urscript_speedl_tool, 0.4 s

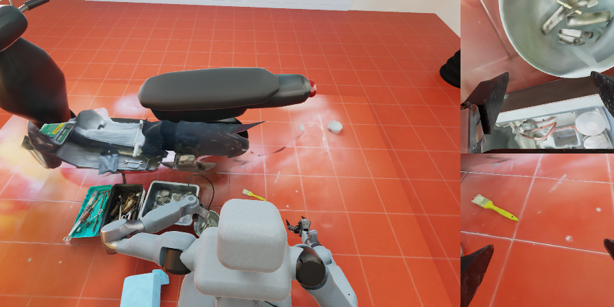R 402 1279 355, -16 58 80, 98 0 19, 101. L -185 1337 395, 6 99 14, -43 15 -89, 75. Camera 1512, 0 84 54, 100 -1 0

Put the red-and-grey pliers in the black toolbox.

speedl(in_tool([0.000, 0.000, 0.000, 0.00, 0.00, 0.00]), a=5) # right
rq_move(0) # right
speedl(in_tool([0.105, -0.065, 0.027, -0.08, 0.06, 0.21]), a=5) # left
rq_move(48) # left
